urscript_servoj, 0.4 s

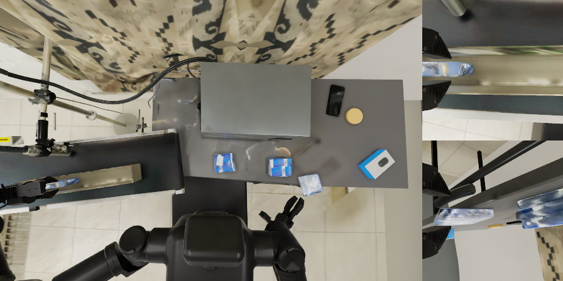R joints 76 -13 -4 -107 35 11 -57, 33 -488 14, 75 -64 -18, 6 -21 98, 46. L joints 129 55 107 -81 17 -32 -72, 149 689 221, 0 0 -100, -99 -14 0, 33. Camera 303 4 1089, 5 -1 -100, 0 -100 1
servoj([1.3308, -0.2300, -0.0717, -1.8691, 0.6184, 0.1970, -0.9934]) # right
rq_move(146) # right
servoj([2.2508, 0.9653, 1.8677, -1.4194, 0.2912, -0.5672, -1.2645]) # left
rq_move(177) # left

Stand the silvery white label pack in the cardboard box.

servoj([1.1472, -0.2643, -0.0014, -1.6694, 0.6389, 0.3144, -1.1958]) # right
rq_move(147) # right
rq_move(174) # left
